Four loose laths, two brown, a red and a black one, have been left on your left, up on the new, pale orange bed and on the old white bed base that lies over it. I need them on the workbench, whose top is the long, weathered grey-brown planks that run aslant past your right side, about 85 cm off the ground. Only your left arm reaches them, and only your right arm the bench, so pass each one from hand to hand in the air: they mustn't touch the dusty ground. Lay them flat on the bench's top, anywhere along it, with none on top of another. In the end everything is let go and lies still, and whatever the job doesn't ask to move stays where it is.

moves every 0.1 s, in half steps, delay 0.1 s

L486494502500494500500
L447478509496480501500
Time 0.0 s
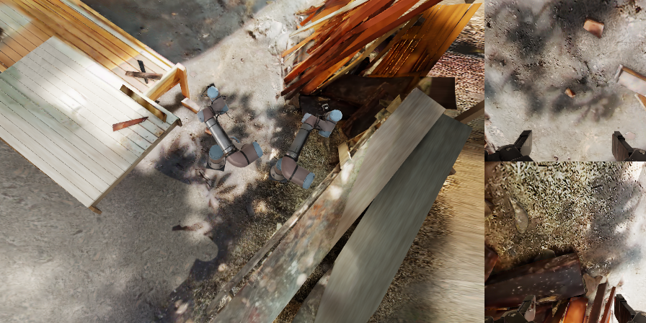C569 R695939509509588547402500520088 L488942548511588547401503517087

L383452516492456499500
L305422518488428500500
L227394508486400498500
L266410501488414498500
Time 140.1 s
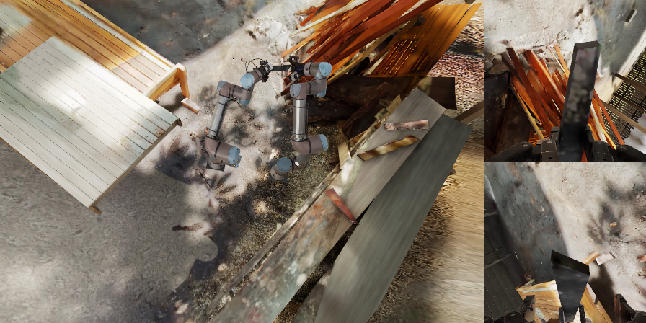C569 R594841541436560549509569428088 L573848545554545571481424563030

L494476469
L495484478
L496490486
L499494492
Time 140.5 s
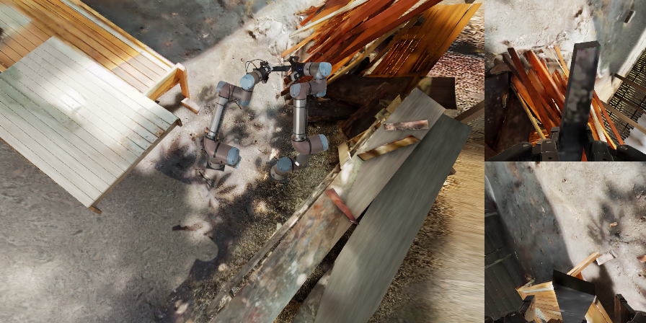C569 R595841541436560549509569428088 L573845541553545571481424562030

L499496496
hold
hold
hold
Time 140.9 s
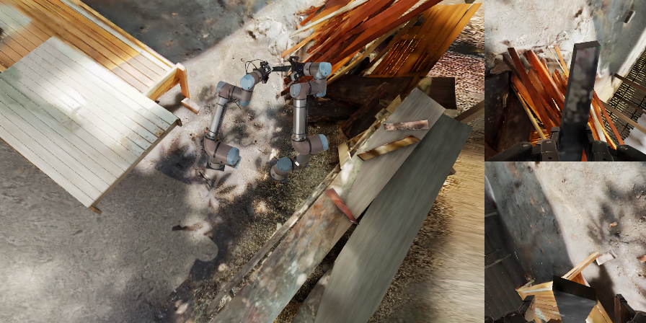C569 R595841541437560549509569428088 L572844540553545571481424562030

hold
R500500500500500500460
R500500500500500500460
R500500500500500500460
hold
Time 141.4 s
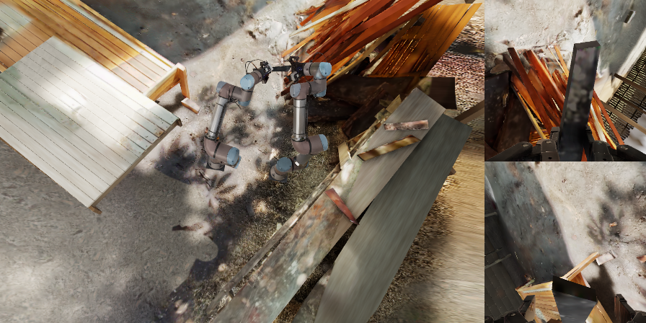C569 R595841541437560549509569428081 L572844540553545571481424562030

R500500498500500500460
R500500500500500500460
R500500500500500500460
R500500500500500500460
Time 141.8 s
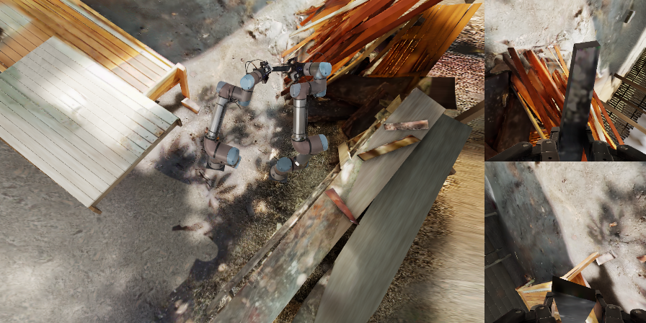C569 R595841541437560549509569428043 L572844540553545571481424562030

R500500500500500500462
R500500498500500500462
R500500498500500500462
hold
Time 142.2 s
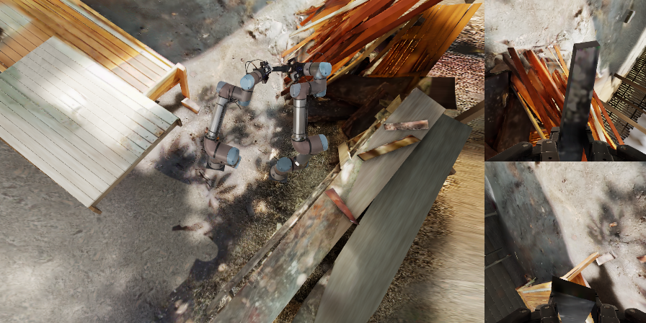C569 R595841541437560549509569428038 L572844540553545571481424562030

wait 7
L498500498498500500540
L498500498498500500540
L497498496498500500540
L497496496500500500540
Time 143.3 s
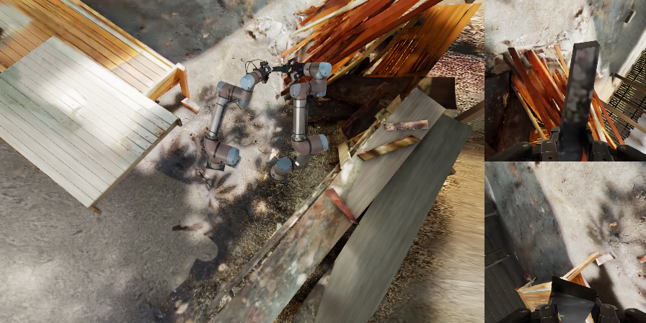C569 R595841541437560549509569428038 L572844540553546571481425563034

L491480481500500500540
L484468468500500500532
L473450449500500500518
L467436434500500500518
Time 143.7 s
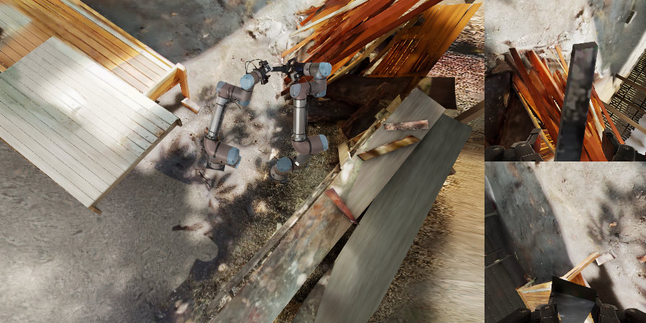C569 R595841540437560549509569428038 L572843539553546571481425563074

L473446445500500500508
L480460458
L487476476
L492486485
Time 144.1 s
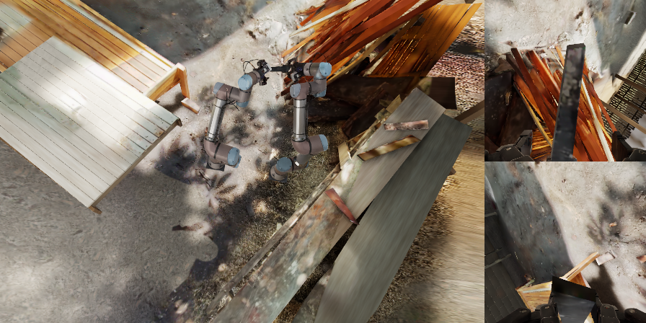C569 R595841540437560549509569428038 L568837533553546571481425563087

L495492493
L497496494
hold
hold
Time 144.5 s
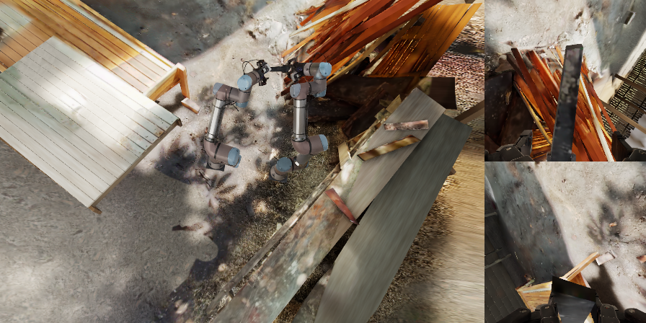C569 R595841540437560549509569428038 L568835531553546571481425563087

hold
hold
L503502504
L503502504
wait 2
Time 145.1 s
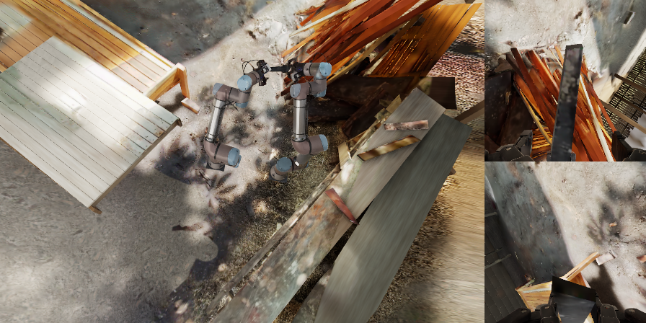C569 R595841540437560549509569428038 L568835531553546571481425563087

R508500503500504500490
R533500506498510500490
R570500511494522503490
R619500512493536505490
R667500510489552508490
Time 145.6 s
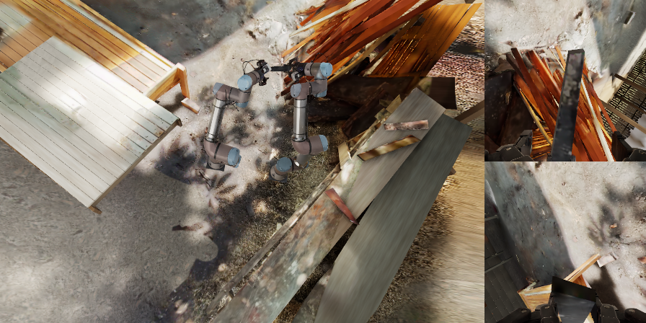C569 R598841541438560551506568427038 L568836532553546571481425563087

R712500504487566510490
R752498487485580512490
R706498483489564510490
R727498464490572513490
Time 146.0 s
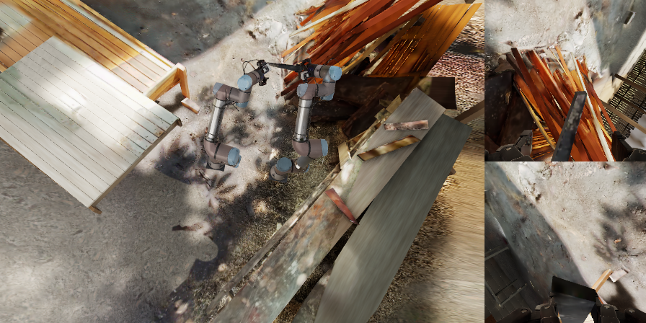C569 R621841542450561562485564425038 L568836532553546571481425563087

R746498441488580516490
R699498445492566513490
R725500420490576515490
R740500391492586517490
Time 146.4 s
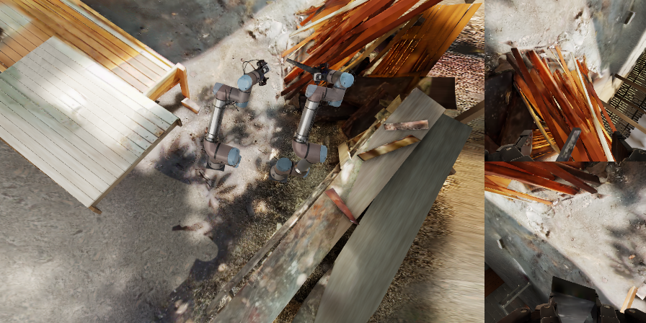C569 R648841538467561572459559431038 L568836531553546571481425563087

R693500406494570515490
R709500375494578517490
R714502348494586519490
R669502373496568517490
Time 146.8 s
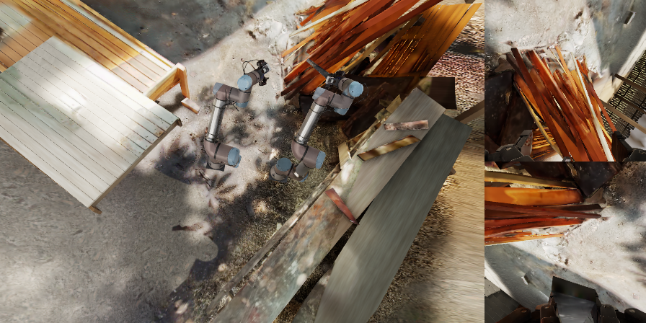C569 R674840526487562577436554446038 L568835531553546571481425563087

R675500346496576519490
R669500326498580518490
R665500302501586520490
R626500340500568516490
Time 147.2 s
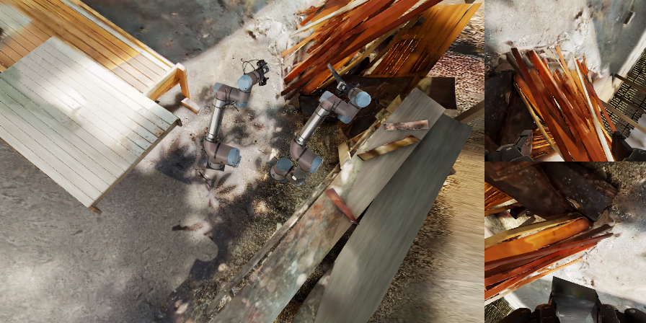C569 R696841508507563577418548469038 L568835531553546571481425563087

R611500334502566516490
R594502340502562514490
R582500344502560514490
R568500360502554512490
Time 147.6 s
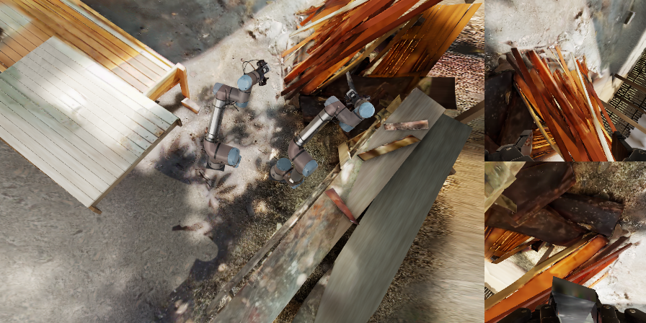C569 R711840488525564573409542494038 L568835531553546571481425563087

R548500391501542508490
R530500425501528506490
R516500455500516502490
R507500477500508502490
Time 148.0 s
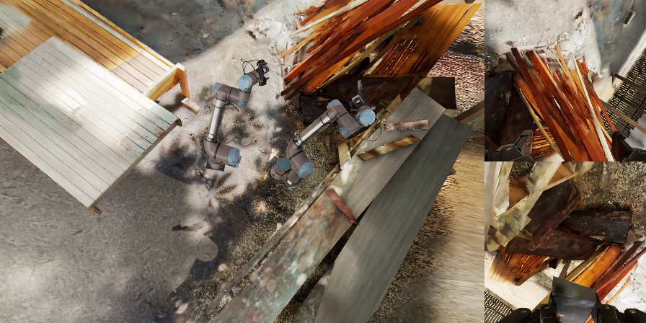C569 R717841474535564568408538512038 L568835531553546571481425563087

R502500488
R499500494
R499500496
hold
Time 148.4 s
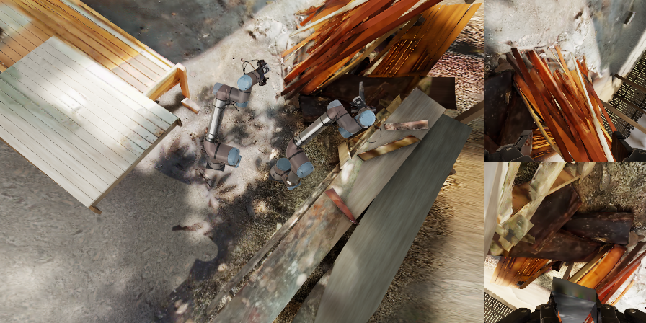C569 R718840472537565567408538514038 L568835531553546571481425563087

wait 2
R501500494502502500490
R510500472502510502490
R520500441503522504490
R531500399503536508490
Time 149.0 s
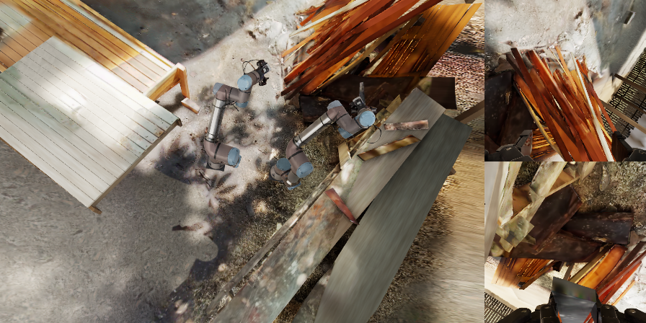C569 R718840471538564567409537515038 L568835531553546571481425563087

R537500356505552509490
R537500311508566513490
R530500274510580515490
R516500242512592517490
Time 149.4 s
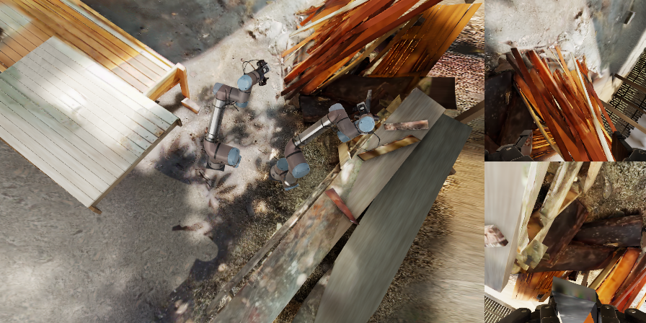C569 R723840455547565560412533534038 L568835531553546571481425563087

R507500293510574513490
R488500276512580513490
R466500262514586512490
R441500236516598512490
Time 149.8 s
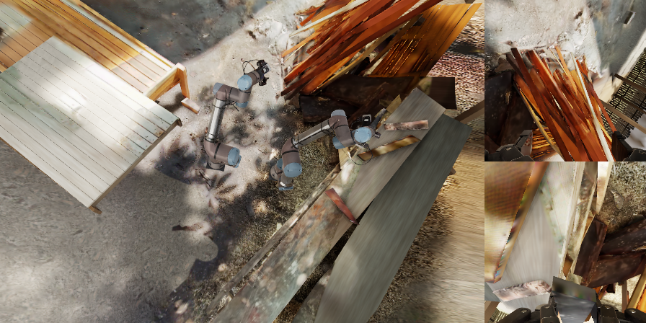C569 R724841428561566544427526563038 L568835531553546571481425563087

R445500287513580508490
R420500279515584508490
R398500280517588508490
R372502269519596508490
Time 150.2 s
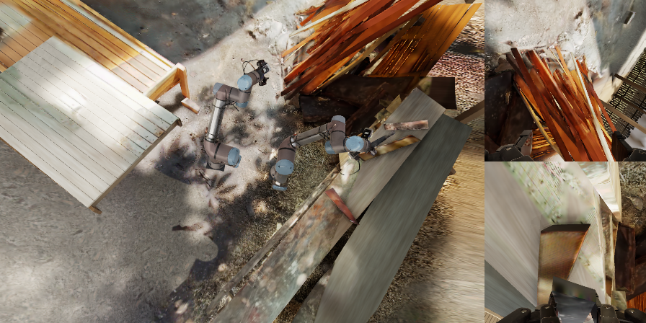C569 R717840400571566524453519586038 L568835531553546571481425563087

R391502321515578506490
R374500327515580504490
R364500341516580502490
R350500346516582502490
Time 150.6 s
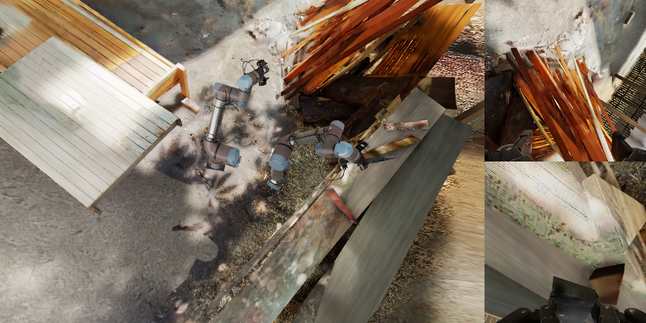C569 R704841375574567503486511598038 L568835531553546571481425563087

R346500359516580500490
R355500382514572500490
R375500408512558498490
R405500436508544499490
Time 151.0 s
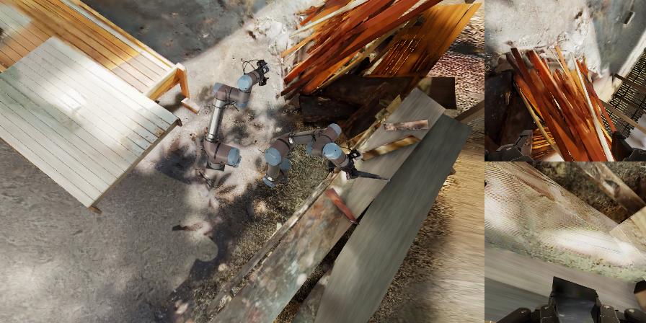C569 R686841358571568484519504598038 L568835531553546571481425563087

R438500460506528499490
R465500478502516500490
R482500488502508500490
R491500495
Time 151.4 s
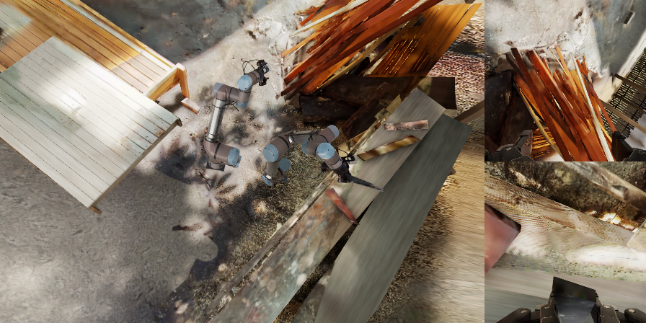C569 R677841352569569476532501595038 L568835531553546571481425563087

R496500497
hold
hold
hold
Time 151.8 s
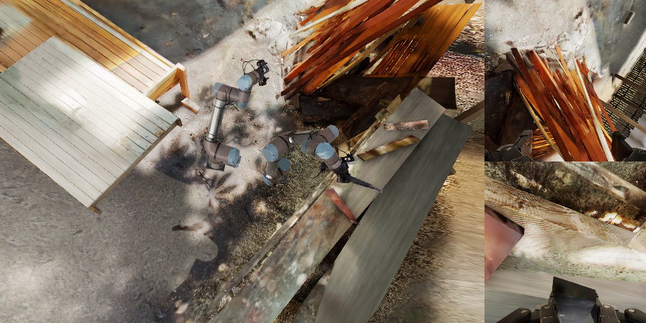C569 R676841352568569475534501594038 L568835531553546571481425563087

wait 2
R500508500
R500516502
R500524502
R500528502
R500532500
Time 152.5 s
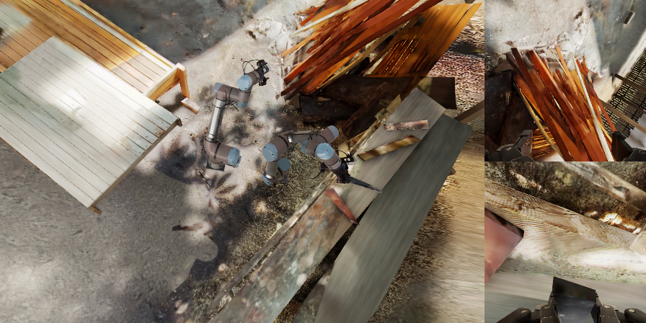C569 R677842352568569475533501594038 L568835531553546571481425563087

R500532500
R500530500
R500530500
R500530500
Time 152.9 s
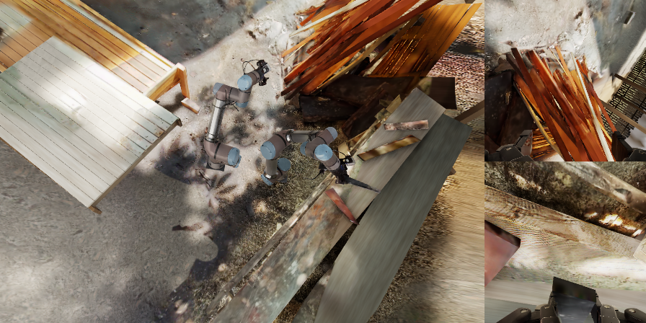C569 R677846352568569475533501594038 L568835531553546571481425563087

R500530500
R500532500
R500532500
R500530500
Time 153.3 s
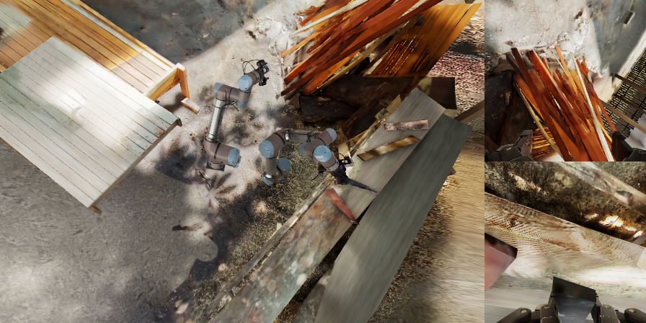C569 R677849351568569475533501594038 L568835531553546571481425563087

R500528502
R500522502
R500520502
R500518500
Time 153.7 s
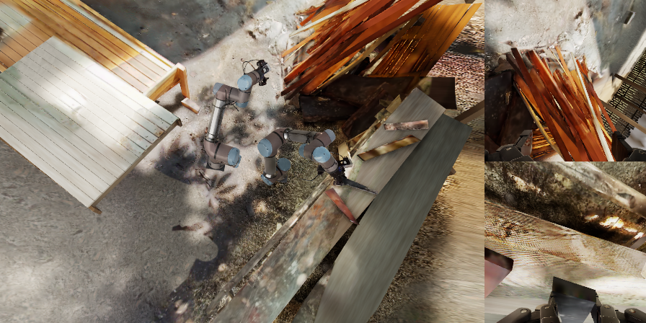C569 R677853352568569475533501594038 L568835531553546571481425563087

R500518500
R500518500
R498516500
R498514500
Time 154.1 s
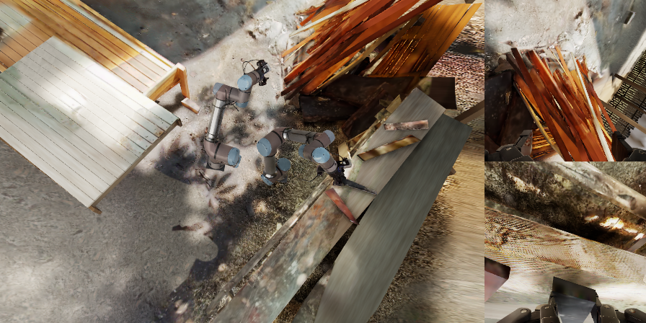C569 R677855352568569475533501594038 L568835531553546571481425563087

R498514500
R500512500
R500512500
R500514500
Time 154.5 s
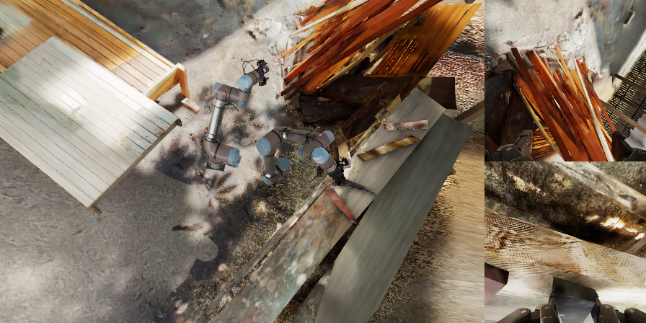C569 R677856352569568475533501594038 L568835531553546571481425563087

R500500500500500500490
hold
R500498500
hold
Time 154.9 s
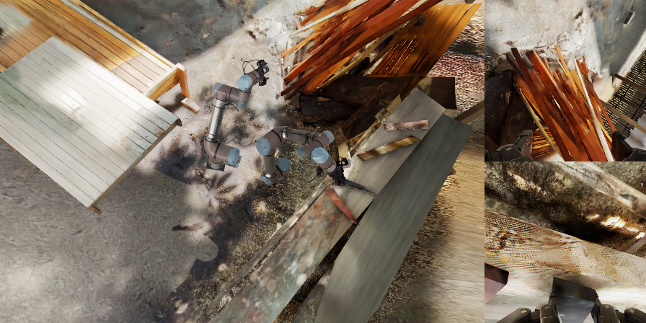C569 R677856352569567474533502594038 L568835531553546571481425563087

hold
R500496500500500500528
R500494500500500498528
R500494500500500498528
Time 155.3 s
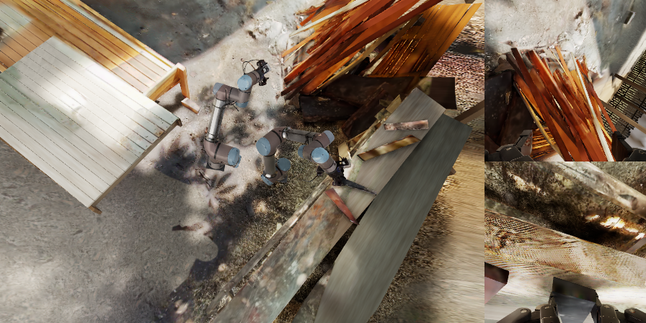C569 R677856352569568475533501594038 L568835531553546571481425563087

R500492500500500498528
R496470501497500494522
R490448503497500490507
R486426504494500485500
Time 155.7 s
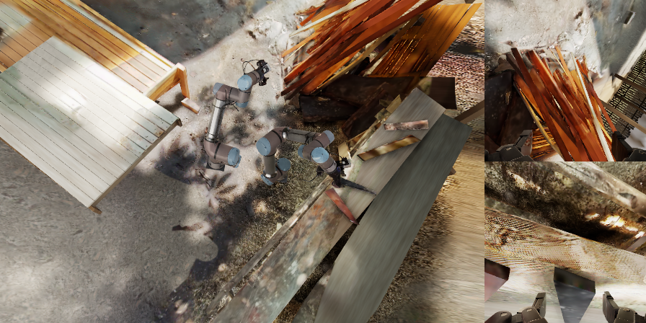C569 R677854352570567474533501594066 L568835531553546571481425563087

R483410506494500483500
R483404506493500481522
R483402506493500481522
R487426506494500485522
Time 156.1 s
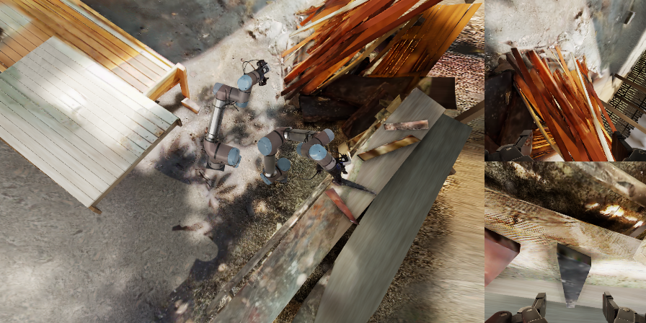C569 R675844352574561473533501594066 L568835531553546571481425563087

R490450503497500490522
R494472503497500494508
R498486500
R500494500
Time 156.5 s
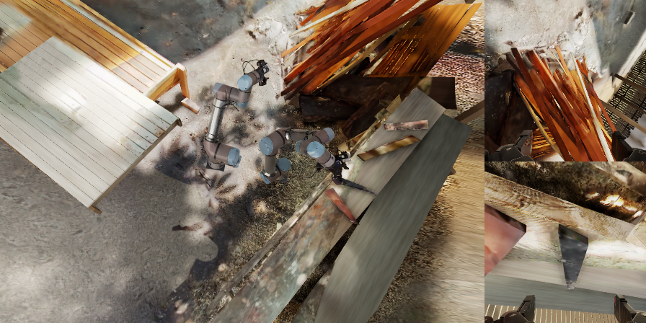C569 R674837353577557472533502594088 L568835531553546571481425563087

hold
hold
hold
hold
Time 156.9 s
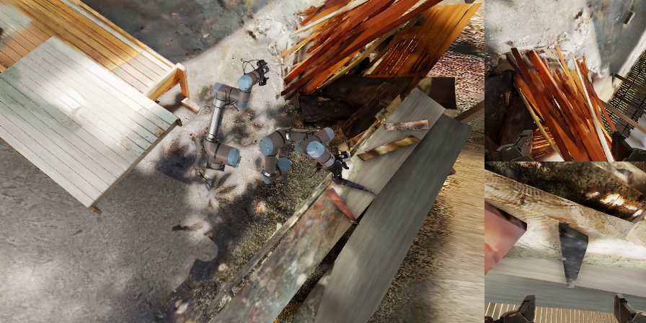C569 R673836353577557472533502594088 L568835531553546571481425563087

hold
hold
hold
hold
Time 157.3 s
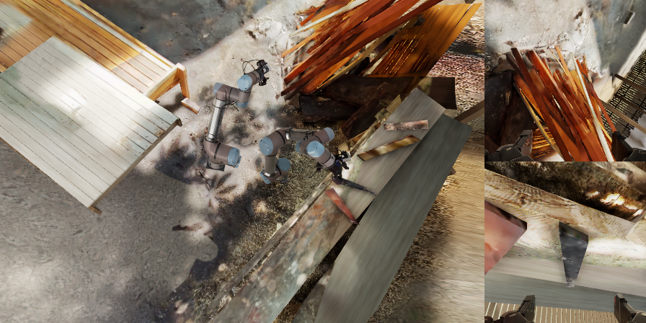C569 R674836353577556471533502594088 L568835531553546571481425563087

hold
hold
hold
hold
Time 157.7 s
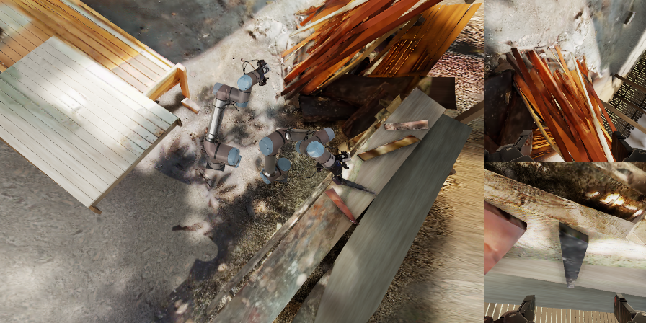C569 R674836353577557472533502594088 L568835531553546571481425563087

hold
hold
hold
hold
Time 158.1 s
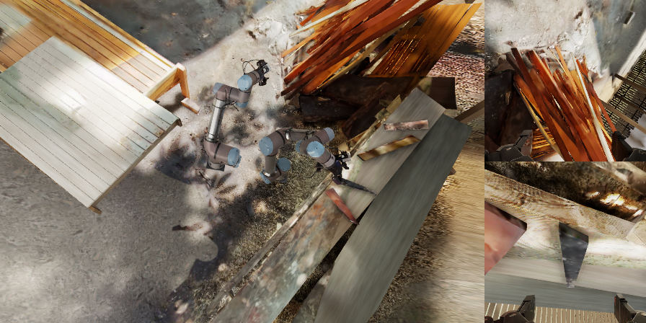C569 R674836353577557471533502594088 L568835531553546571481425563087

done
